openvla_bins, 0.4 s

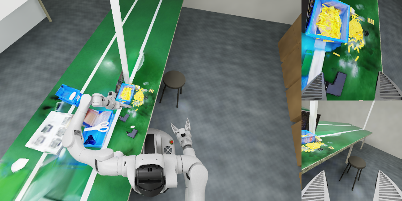R 227 169 1255, -7 -60 80, 94 -30 -15, 118. L -229 62 1379, 39 20 90, 92 -9 -38, 119. Camera 1334, 0 -55 -84

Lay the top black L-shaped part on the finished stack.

128 128 128 128 128 128 252 126 137 135 112 119 166 253
